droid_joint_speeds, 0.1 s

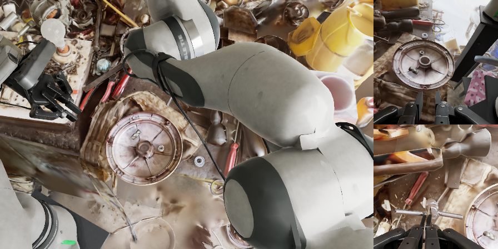R joints 31 44 21 -82 -18 122 131, 493 218 114, 0 -3 -100, -97 -25 1, 3. L joints -32 -48 85 -159 14 120 98, 266 372 157, 3 -71 -71, -96 -22 19, 22. Camera 46 -60 1013, 35 19 -92, 48 -88 0

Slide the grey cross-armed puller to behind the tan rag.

[0.01, 0.16, 0.05, 0.42, 0.10, -0.39, -0.11, 1.00, 0.00, 0.00, 0.00, 0.00, 0.00, 0.00, 0.00, 0.75]
